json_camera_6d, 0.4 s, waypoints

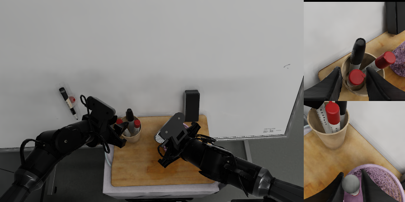R 45 104 698, -39 -13 91, 68 -71 19, 17. L -98 65 715, 48 -21 85, 81 47 -35, 30. Camera 813, -2 -43 -90
{"right": {"position": [0.045, 0.104, 0.698], "rotation": [-0.622, -0.694, -0.363, 0.678, -0.709, 0.194], "gripper": 0.017}, "left": {"position": [-0.098, 0.065, 0.715], "rotation": [0.323, -0.857, -0.400, 0.813, 0.468, -0.346], "gripper": 0.030}}

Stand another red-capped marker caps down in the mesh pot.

{"right": {"position": [0.047, 0.104, 0.696], "rotation": [-0.631, -0.670, -0.391, 0.664, -0.728, 0.174], "gripper": 0.002}, "left": {"position": [-0.098, 0.055, 0.695], "rotation": [0.318, -0.855, -0.410, 0.814, 0.468, -0.343], "gripper": 0.009}}
